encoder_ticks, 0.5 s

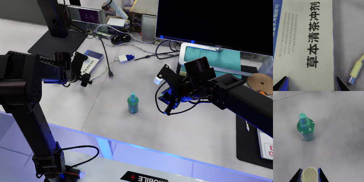R joints 37 86 67 -29 -20 -26, 289 -10 164, 25 65 -72, 94 -35 1, 20. L joints 14 100 52 4 8 26, 435 387 23, 67 2 -74, -18 -96 -20, 56. Camera -121 0 725, 59 12 -80, 20 -98 0
2469,3026,2812,1713,1817,1757,20,2211,3191,2636,2097,2145,2341,56

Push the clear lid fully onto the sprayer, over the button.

2470,3040,2833,1693,1788,1735,0,2224,3181,2603,2068,2149,2341,56
